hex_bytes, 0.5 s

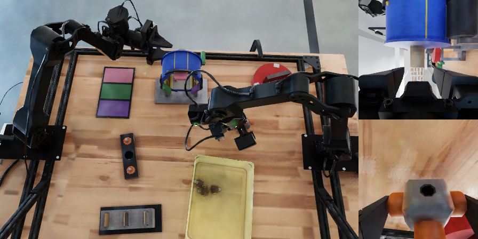R 195 811 302, 41 90 15, -33 -1 94, 76. L -42 739 541, 93 0 -36, 0 100 -1, 49. Camera 863, -1 93 37, 100 1 0

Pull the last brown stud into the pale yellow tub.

80780484B8027EB7FC8EB8008008008008008005EA
